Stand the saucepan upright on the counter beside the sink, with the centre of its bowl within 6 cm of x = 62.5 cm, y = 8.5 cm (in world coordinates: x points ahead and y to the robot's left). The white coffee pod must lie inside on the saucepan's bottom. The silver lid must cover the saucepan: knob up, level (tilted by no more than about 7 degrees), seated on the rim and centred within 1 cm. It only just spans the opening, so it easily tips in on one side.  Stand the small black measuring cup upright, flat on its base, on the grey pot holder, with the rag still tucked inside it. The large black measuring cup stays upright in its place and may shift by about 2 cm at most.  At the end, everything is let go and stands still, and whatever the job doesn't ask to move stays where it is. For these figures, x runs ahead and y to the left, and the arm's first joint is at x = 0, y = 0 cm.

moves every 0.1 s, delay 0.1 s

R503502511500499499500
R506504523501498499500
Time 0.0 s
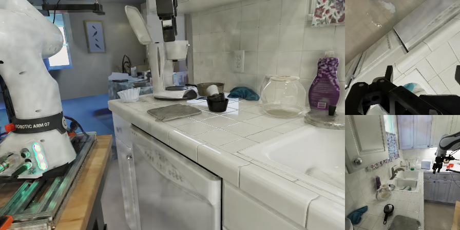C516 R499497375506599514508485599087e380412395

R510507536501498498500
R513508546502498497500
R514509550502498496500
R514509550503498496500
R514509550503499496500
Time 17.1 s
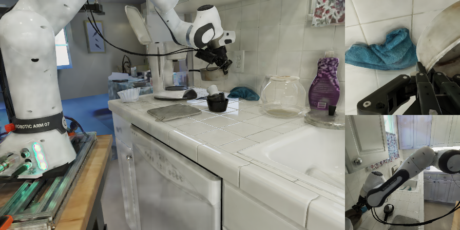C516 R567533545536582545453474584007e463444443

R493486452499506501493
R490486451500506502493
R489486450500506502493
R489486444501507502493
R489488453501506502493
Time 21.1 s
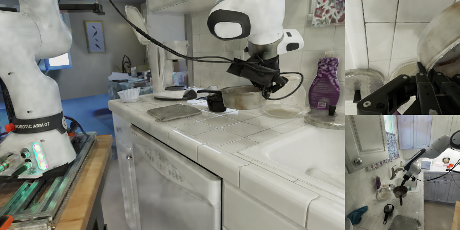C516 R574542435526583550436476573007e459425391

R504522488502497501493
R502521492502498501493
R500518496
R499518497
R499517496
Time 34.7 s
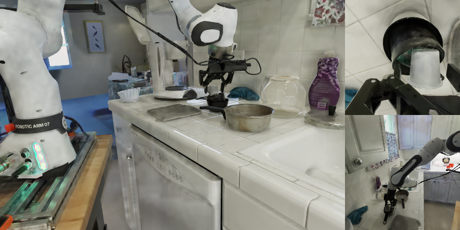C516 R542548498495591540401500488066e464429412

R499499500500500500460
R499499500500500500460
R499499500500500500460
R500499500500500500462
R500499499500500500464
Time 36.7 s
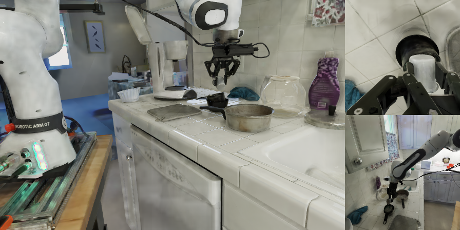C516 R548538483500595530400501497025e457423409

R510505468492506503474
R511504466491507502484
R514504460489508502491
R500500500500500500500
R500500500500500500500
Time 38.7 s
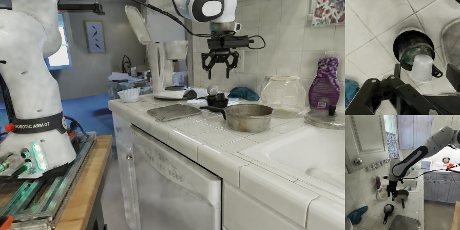C516 R544532488500596529400500501068e453420411

R496499515504499501500
R496499514504498501500
R496499515504498500500
R496499516505498500500
R495499516505498500500
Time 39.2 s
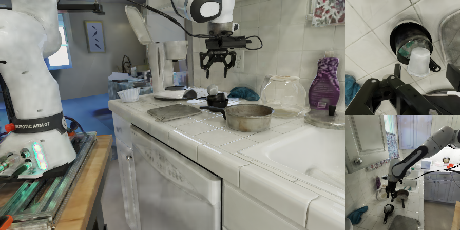C516 R543532491500595531400500500068e452420412

R496500513504498501500
R498500510503499501500
R499500508503499501500
R500500507503499501500
R500500507503499501500
R500500507
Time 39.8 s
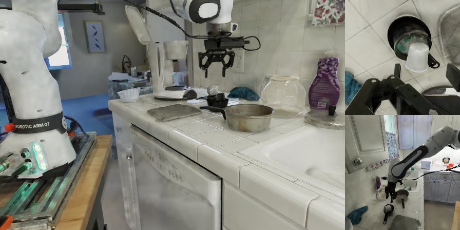C516 R542532493500594533400500500068e452420412

R500500506
R501501505
R501501504
R502501503
R502501502
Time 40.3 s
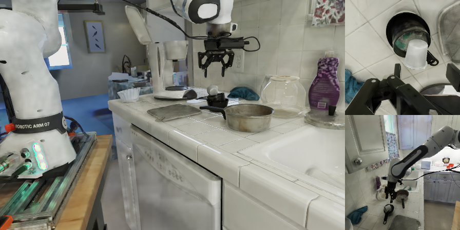C516 R542531494499594535400500499068e452420412

R502501502
R502500502
R502499501
R502499501
hold
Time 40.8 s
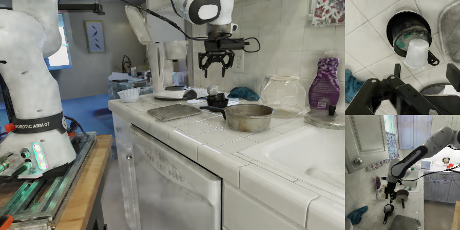C516 R542532495499594535400500499068e453421412

hold
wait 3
R498511504499503500500
R497521509499506500500
R497529512499507500500
R498533511499507500500
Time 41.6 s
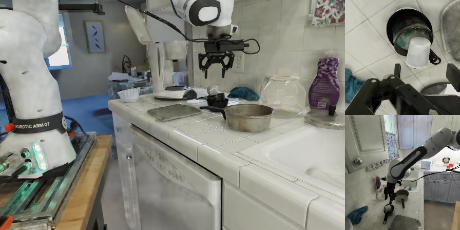C516 R542534497500593536400499500068e454422413

R499531506498506499500
R500526503498505499500
R501520500497504498500
R501515498497503498500
R501512498497503498500
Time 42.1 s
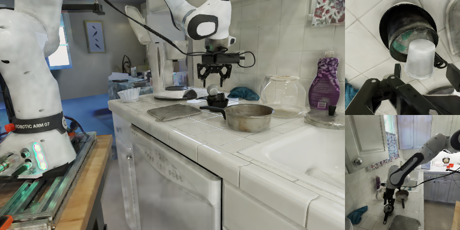C516 R541544501500593538400498505068e459426415

R502511498497503498500
R502511497497502498500
R502512498497502498500
R502511498497502498500
R502508497497502498500
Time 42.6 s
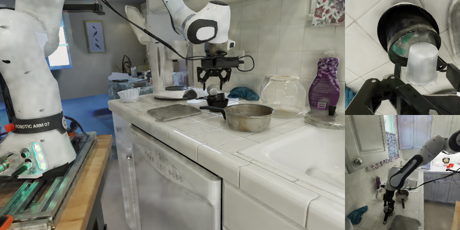C516 R541547502500593538400498506068e461427416

R502505497497502498500
R503503496497502498500
R503502496497502498500
R503502496497502498500
R502501497497501499500
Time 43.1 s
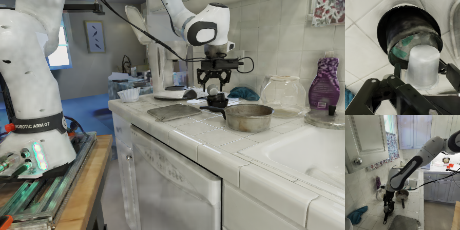C516 R542548502501593536400499506068e461428416

R500501497
R500500498
hold
hold
hold
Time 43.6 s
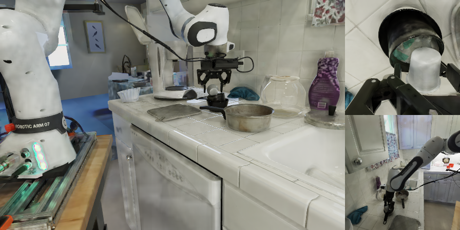C516 R542549502502594535400500507068e461428417

hold
hold
hold
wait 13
R500500500500500500460
R500500500500500500460
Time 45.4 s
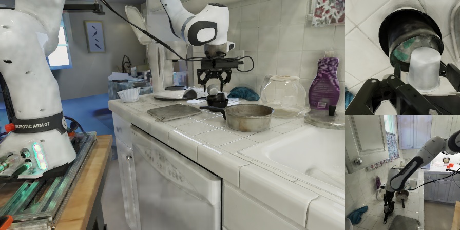C516 R542548501502594535400499507065e461427417

R500500500500500500460
R500500500500500500460
R500500500500500500460
R500500500500500500462
R500500500500500500462
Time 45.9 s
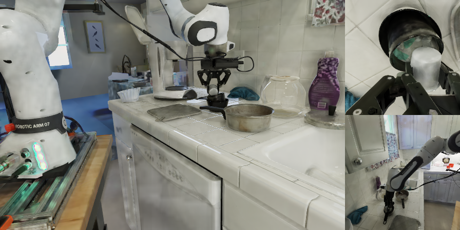C516 R542548501502594535400499507038e461427417

R500500500500500500462
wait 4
R500488499
R501475498
R506470485501503499490
R510469473501506500490
R512474464502507500490
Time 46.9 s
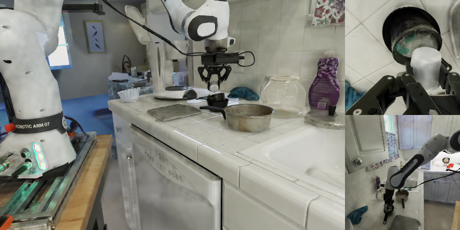C516 R544542499504594534400501508038e458425415

R511486457502508501490
R510496455502508501490
R509502454503508501490
R506504465503506501490
R507504465503506500490
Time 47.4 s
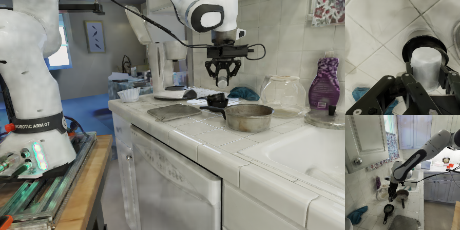C516 R549539483506594533402500518038e455421410

R509504464503506499490
R512503460503507499490
R511502467503506498490
R512503465503506498490
R513503464503506498490
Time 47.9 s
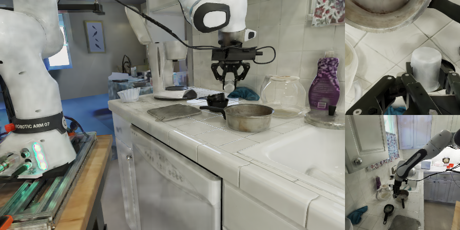C516 R553540470507594533403499525038e454421407

R515504459504507498490
R512503467503506497490
R512504467503506497490
R510503471503506497490
R510503473503506497490
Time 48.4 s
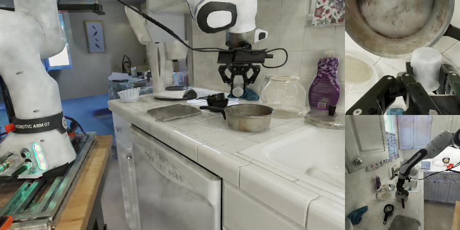C516 R557541457510594533406498533038e454420403

R509502475503505497490
R508502479502504497490
R506502485502503497490
R505502489502502497490
R504501491503502497490
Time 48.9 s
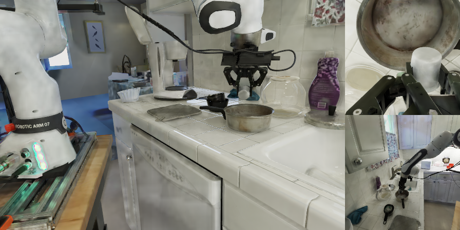C516 R560542448512594533407499538038e454420401

R504502490503502498490
R504502489502502498490
R505502489502502498490
R504502490502502498490
R504502493502502497490
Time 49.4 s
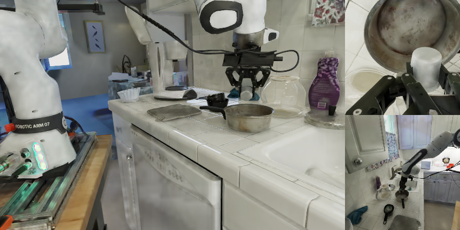C516 R561542445513593533408499540038e455420401

R503502495502501497490
R502502497503501497490
R502502498503501498490
R502502498502500498490
R502502499502500498490
